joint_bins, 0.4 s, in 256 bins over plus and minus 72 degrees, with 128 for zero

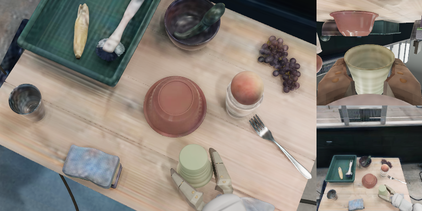R joints -70 80 71 99 38 28 58, 419 -110 114, 61 78 -9, -79 62 0, 85. Camera 208 -121 1101, 29 13 -95, 41 -91 0

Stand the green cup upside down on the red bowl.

134 130 133 126 130 123 127 76
